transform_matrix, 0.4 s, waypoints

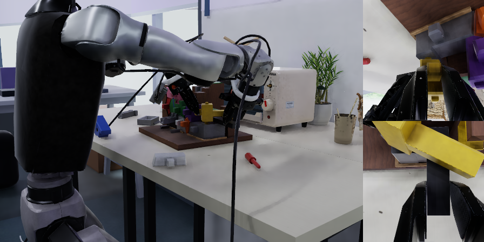R 370 -63 67, 6 58 -81, 99 -10 0, 22. L 321 9 87, 42 -28 -86, 56 83 0, 14. Camera -232 -733 236, 55 81 -19, 83 -56 0
right matrix: 0.081 0.995 0.064 0.370 0.805 -0.103 0.584 -0.063 0.588 0.004 -0.809 0.067; gripper: 0.022
left matrix: -0.716 0.559 0.419 0.321 0.484 0.829 -0.279 0.009 -0.503 0.004 -0.864 0.087; gripper: 0.014

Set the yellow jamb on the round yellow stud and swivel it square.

right matrix: 0.083 0.995 0.063 0.370 0.803 -0.104 0.586 -0.063 0.590 0.002 -0.808 0.067; gripper: 0.009
left matrix: -0.720 0.562 0.407 0.318 0.491 0.827 -0.273 0.010 -0.490 0.003 -0.872 0.084; gripper: 0.001
